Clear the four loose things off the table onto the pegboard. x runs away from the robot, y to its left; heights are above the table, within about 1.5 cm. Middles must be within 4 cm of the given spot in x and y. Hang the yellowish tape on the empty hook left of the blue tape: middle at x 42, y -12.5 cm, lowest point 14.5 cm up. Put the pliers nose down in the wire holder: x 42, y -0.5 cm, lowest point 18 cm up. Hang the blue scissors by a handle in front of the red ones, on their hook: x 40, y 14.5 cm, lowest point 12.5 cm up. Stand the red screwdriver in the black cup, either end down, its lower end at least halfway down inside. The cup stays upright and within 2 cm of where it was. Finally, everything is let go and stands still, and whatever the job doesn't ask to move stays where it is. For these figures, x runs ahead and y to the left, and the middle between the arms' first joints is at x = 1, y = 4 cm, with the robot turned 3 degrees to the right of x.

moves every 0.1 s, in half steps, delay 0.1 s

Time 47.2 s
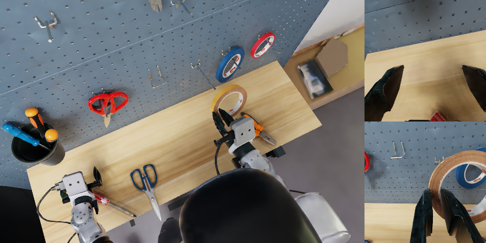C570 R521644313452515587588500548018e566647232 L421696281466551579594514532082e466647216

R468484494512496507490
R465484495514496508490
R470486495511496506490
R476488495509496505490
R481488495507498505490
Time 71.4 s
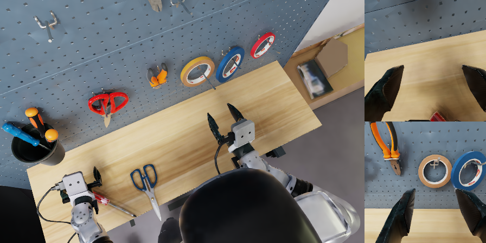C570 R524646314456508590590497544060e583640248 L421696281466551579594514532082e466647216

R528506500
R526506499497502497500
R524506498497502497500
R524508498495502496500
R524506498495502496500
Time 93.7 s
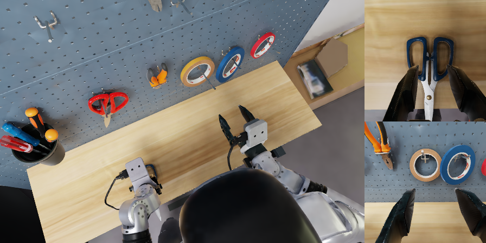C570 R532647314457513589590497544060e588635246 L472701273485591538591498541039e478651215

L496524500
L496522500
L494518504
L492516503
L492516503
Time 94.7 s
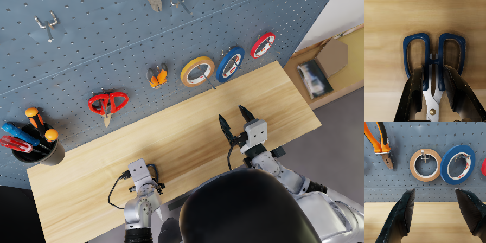C570 R532647314457513589590497544060e588635246 L472708274484591538592499540026e477651215

L496502499500500500476
hold
hold
hold
hold
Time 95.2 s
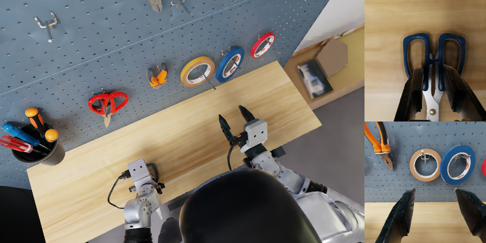C570 R532647314457513589590497544060e588635246 L472708274485591538592498540026e477651215

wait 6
L499502497
L499502497
L499502497
L496464499502502505490
L495426502508502507490
L492410514520504514490
L490418522529506520490
L489430524533508525490
L489432528536510529490
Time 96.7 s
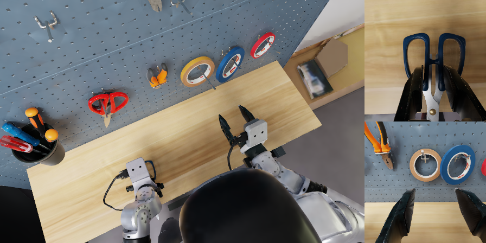C570 R532647314457513589590497544060e588635246 L471696276479585547593503537026e476651212

L491432531538510529490
L491434531541510528490
L491434531541508528490
L491432531541508528490
L492430531539508528490
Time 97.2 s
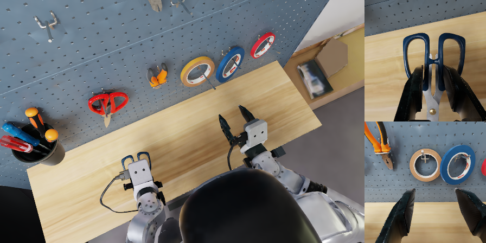C570 R532647314457513589590497544060e588635246 L468683282467564569594514532026e473648206

L491430529539508528490
L492432527539510528490
L493432525540510530490
L493432525540508530490
L493432525538508529490
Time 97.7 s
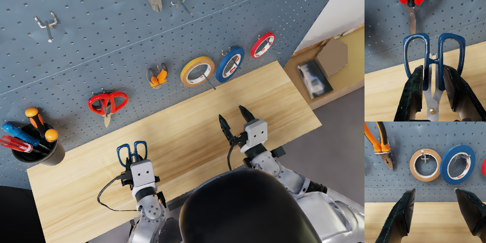C570 R532647314457513589590497544060e588635246 L466669288462536586592526530026e469646204

L491432524538508529490
L491430524539510528490
L491432524539510528490
L491432524540510530490
L489434524540508530490
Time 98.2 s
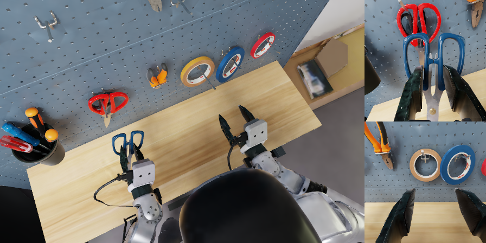C570 R532647314457513589590497544060e588635246 L464655294465504594588536531026e466645206

L489434524540508530490
L486436527539508528490
L483438528538508529490
L483456517527504519490
L487474506515500510490
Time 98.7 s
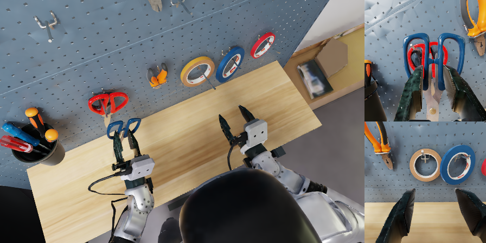C570 R532647314457513589590497544060e588635246 L463643301475474593582545534026e462644211

L490486498507498503490
L492484499506496502490
L492484499506496502490
L492484499506496502490
L494488500
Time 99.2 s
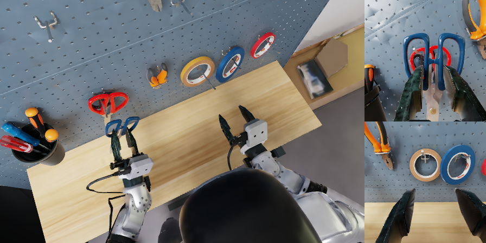C570 R532647314457513589590497544060e588635246 L462642301476471592581546536026e462644213

L496490500
L498494499
hold
hold
hold
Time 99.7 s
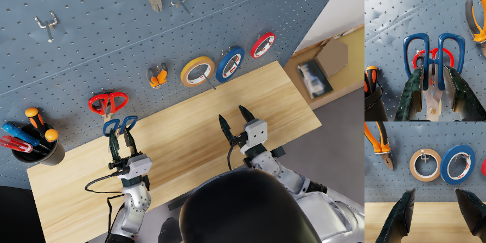C570 R532647314457513589590497544060e588635246 L461640301475469592581546537026e462644213

hold
L490500520500502500490
L481500540498504499490
L481506533
L480518529495502496490
L481520527
L480518529
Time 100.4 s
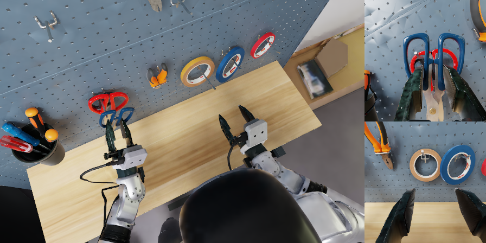C570 R532647314457513589590497544060e588635246 L459640307478469592581547535026e460644218

L485516518
L486516514
L487514512
L484512513
L485512511
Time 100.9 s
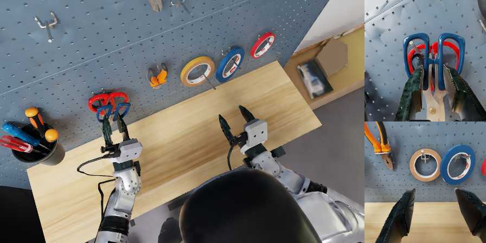C570 R532647314457513589590497544060e588635246 L456643311478469593581547535026e461644222

L487512512
L488512510
L488510508
L492506505
L494504504
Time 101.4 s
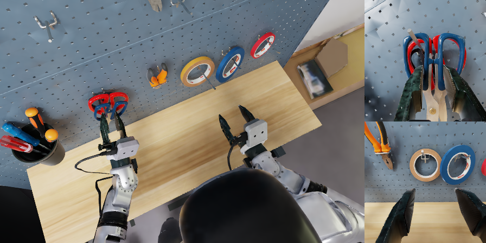C570 R532647314457513589590497544060e588635246 L454645313478469593581547535026e461644225

L497504503
L497504503
L497504503
L497504503
L497504501
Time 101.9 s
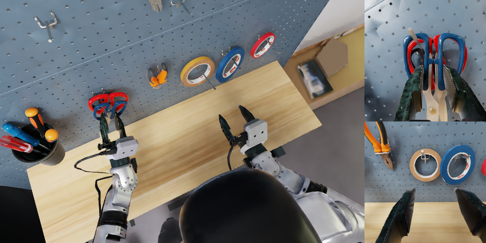C570 R532647314457513589590497544060e588635246 L453645313478469593582546535026e461644225

hold
hold
L500502500500498500514
L498502499500498500512
L498502499500500500509
hold
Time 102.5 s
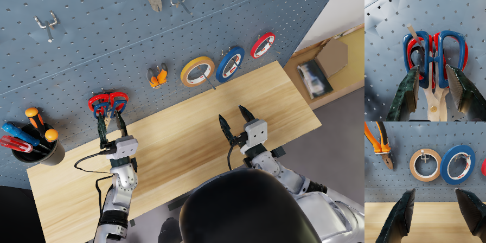C570 R532647314457513589590497544060e588635246 L453646313477470593582546535036e461644225

hold
hold
L513502473499500497500
L525506445498498495500
L526502450
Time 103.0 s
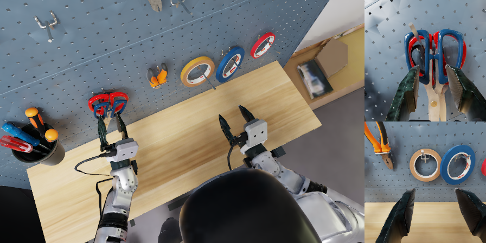C570 R532647314457513589590497544060e588635246 L454647310476471593582545535036e461645223

L524500460501498487500
L519508460498498478500
L515516454495496468500
L512514457496494466500
L509516459495494464500
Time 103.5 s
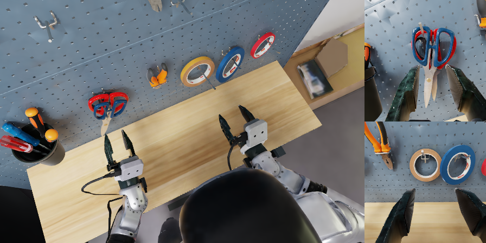C570 R532647314457513589590497544060e588635246 L457649300470477593587534537036e463645212

L509518460495494462500
L507510475497496475500
L507510477496496477500
L507512477496496477500
L507514475495496474500
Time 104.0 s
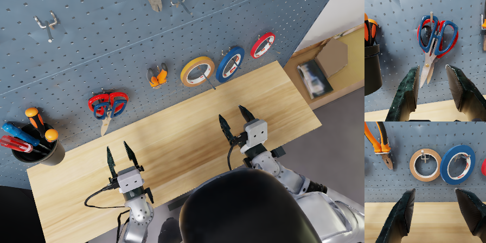C570 R532647314457513589590497544060e588635246 L458652293462488592590516540036e466644205

L506508483497498484500
L506508485497498486500
L506510485497498486500
L506510483497498484500
L506510483497498486500
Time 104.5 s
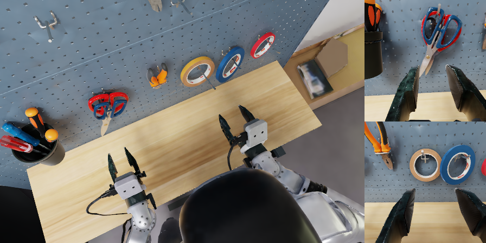C570 R532647314457513589590497544060e588635246 L458654289459495591591505542036e467644202

L507510481497498484500
L506506485498498489500
L505504491498498493500
L506502496
L506504496
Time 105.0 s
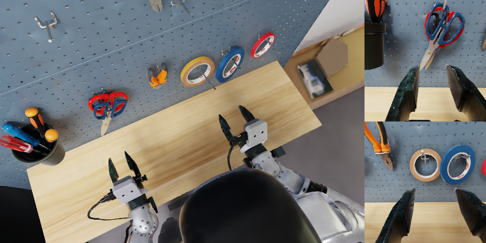C570 R532647314457513589590497544060e588635246 L459655287457499590590499543036e468643200

L506504496
L506504496
L505504498
L504504500
hold
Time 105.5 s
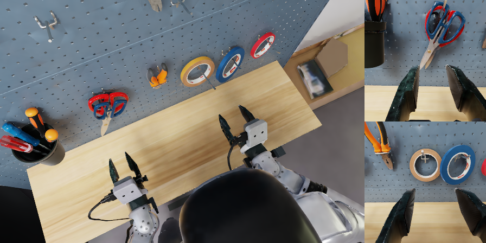C570 R532647314457513589590497544060e588635246 L459655286456499590590499543036e468643200

hold
hold
hold
hold
hold
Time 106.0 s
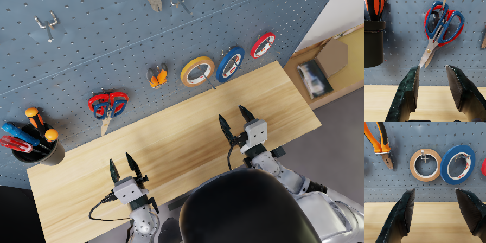C570 R532647314457513589590497544060e588635246 L459656286457500590590499543036e468643200

hold
hold
hold
hold
hold
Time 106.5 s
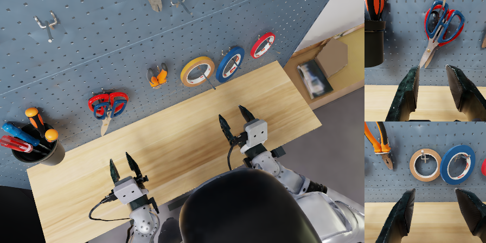C570 R532647314457513589590497544060e588635246 L459656286457500590590499543036e468643200

hold
hold
hold
hold
hold
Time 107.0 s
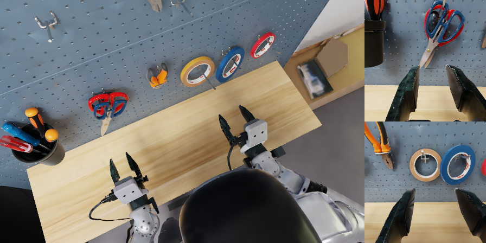C570 R532647314457513589590497544060e588635246 L459656286457500590590499543036e468643200

done
